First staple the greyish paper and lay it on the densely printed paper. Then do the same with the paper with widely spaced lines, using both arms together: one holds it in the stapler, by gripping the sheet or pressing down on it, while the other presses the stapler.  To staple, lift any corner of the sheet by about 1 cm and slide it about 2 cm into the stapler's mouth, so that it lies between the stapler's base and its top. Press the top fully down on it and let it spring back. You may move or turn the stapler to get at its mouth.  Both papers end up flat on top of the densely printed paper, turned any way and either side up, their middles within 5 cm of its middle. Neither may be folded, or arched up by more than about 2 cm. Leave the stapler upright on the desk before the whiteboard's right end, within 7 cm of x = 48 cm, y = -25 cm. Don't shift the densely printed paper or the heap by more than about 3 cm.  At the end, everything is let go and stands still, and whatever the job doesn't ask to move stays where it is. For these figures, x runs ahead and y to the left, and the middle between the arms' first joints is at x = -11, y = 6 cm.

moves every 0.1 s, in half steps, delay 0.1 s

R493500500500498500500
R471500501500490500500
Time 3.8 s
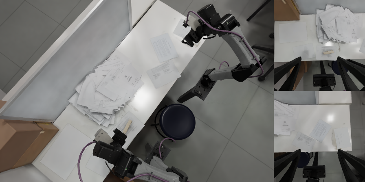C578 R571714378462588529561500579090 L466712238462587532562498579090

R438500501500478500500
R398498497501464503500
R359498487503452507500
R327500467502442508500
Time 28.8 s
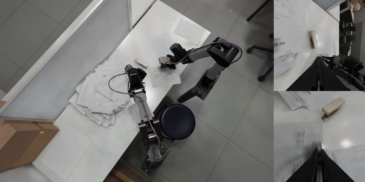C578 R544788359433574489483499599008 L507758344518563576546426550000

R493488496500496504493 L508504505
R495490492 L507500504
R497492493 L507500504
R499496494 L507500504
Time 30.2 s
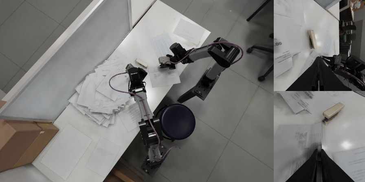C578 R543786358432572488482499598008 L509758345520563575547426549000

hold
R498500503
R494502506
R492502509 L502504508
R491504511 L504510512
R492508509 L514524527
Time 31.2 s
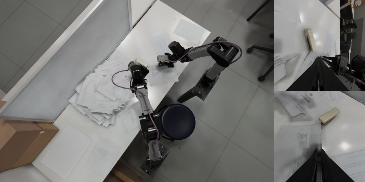C578 R540785361430571489481497598008 L512764351522562575548426547000

R495518504 L513532543500494500500
R498518503496502495493 L507524538500494500500
R499518502 L501514522500492500500
R495518504 L499514516500492500500
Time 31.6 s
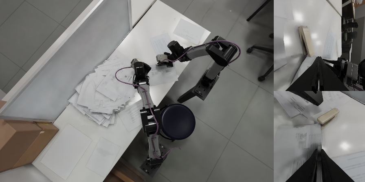C578 R538785362430571489481497598008 L516771358523563575549426547000

R490518508 L498518511500494500500
R487520509 L499522513
R487520509 L500522512
R491520506 L499520509
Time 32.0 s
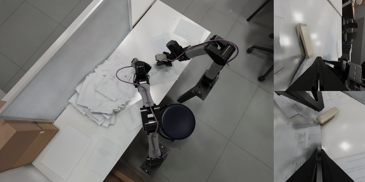C578 R537786363431571489481498598008 L517773361523562575548426547000

R490518508 L499516506
R491516506 L497514505
R494514506 L496514502500494500500
R499516502 L494514501500494500500
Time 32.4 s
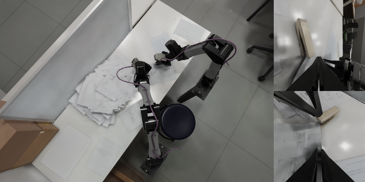C578 R535786364431571488481498598008 L517776361523562575548426547000

R500516500 L496512500498494499500
R500516500 L497512498498494499500
R500516500 L496514495496494500500
R500512500 L496514495496494500500
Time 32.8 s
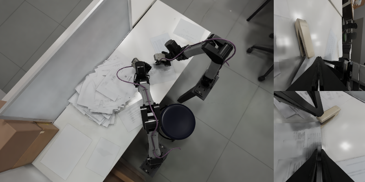C578 R535787364431572488481498598008 L517775362522561576548425546000

R499506502 L496514495496496500500
L499514494
L499512494
L499508494
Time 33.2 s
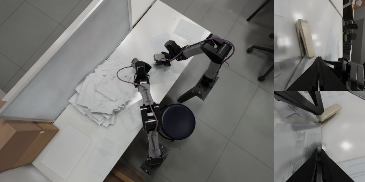C578 R535788364431572488482499598008 L517776362521561576548426547000

L500506496
L500506496
L500506496
L502504497
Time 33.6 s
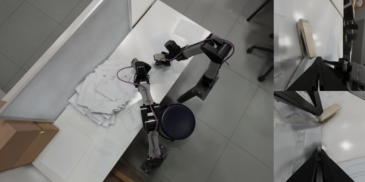C578 R535788364431572488482499598008 L517777362521562576547426548000

hold
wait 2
R499500502 L497500501
R496500502 L494500501
R492500505 L491498504
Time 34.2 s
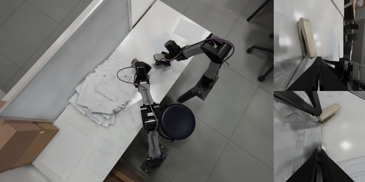C578 R535788364431572488482499598008 L517777362521562575547426548000

R489500510 L484498507
R487500509 L480496509
R489500510 L478490512
R491500506 L477482514
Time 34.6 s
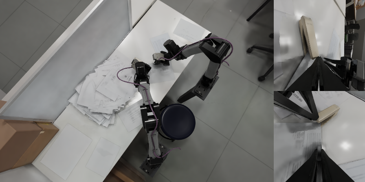C578 R533788366431572489482498598008 L517779362521563574547427549000

R494502506 L476480511
L478482509
R503504499 L480488506
R504502498 L484488507
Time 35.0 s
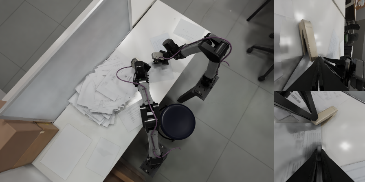C578 R532788367431571489482498598008 L516778363521563575547427549000

R504502498 L485488505
L486486508
L486484508
L487486506
